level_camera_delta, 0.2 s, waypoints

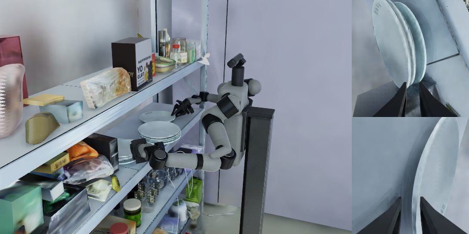R -14 756 2096, -70 56 -44, -52 -83 -22, 22. L -185 693 1412, -43 55 71, 25 83 -49, 15. Camera 779, 0 34 94, 100 0 0

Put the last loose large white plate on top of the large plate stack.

R496497502500501500478 L500500500500501500499
